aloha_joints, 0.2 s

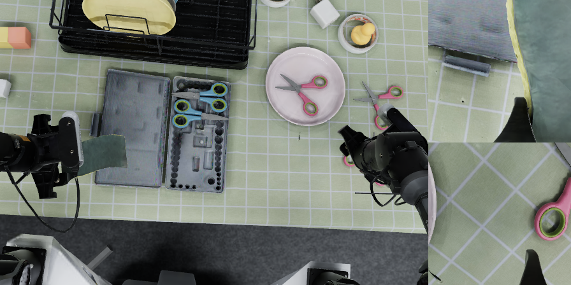R joints -2 93 -44 -13 40 50, 267 -346 67, 9 -12 -99, -70 -71 2, 46. L joints 1 79 -34 -29 48 96, 210 225 101, 6 -34 -94, -98 -21 1, 53. Camera 144 17 864, 16 -7 -98, 8 -99 9
[0.019, 1.376, -0.590, -0.514, 0.841, 1.671, 0.53, -0.041, 1.626, -0.760, -0.223, 0.693, 0.873, 0.46]

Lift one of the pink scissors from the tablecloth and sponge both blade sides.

[0.019, 1.376, -0.590, -0.514, 0.841, 1.671, 0.13, -0.113, 1.617, -0.736, -0.234, 0.671, 0.949, 0.47]
